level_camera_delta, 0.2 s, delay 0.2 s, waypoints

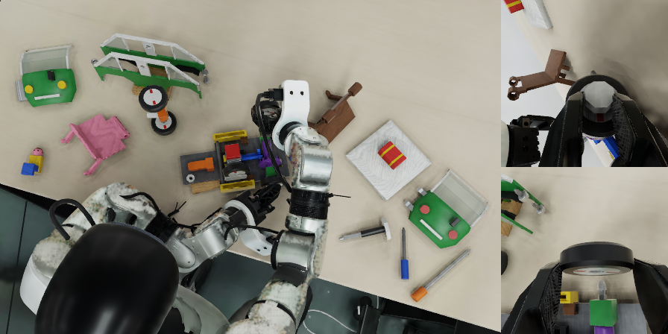R 30 851 378, -36 63 69, 92 37 15, 52. L 40 893 234, 63 49 60, -57 82 -7, 20. Camera 928, 0 95 30, 100 0 0

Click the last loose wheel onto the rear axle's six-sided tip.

R498504502500499500459 L500500500499500501480
